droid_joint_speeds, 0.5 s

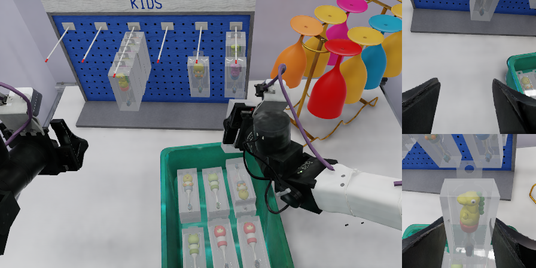R joints 42 84 47 25 27 21, 370 -57 213, 96 25 -16, 20 -94 -26, 48. L joints 7 40 45 -23 13 -4, 272 291 268, 94 -14 -30, -10 -99 14, 66. Camera -122 -4 751, 65 5 -76, 2 -100 -4

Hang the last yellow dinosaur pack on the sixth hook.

[0.13, 0.35, 0.09, 0.62, 0.45, -0.49, 0.61, 0.38, -0.01, 0.03, 0.03, 0.23, 0.24, 0.27]
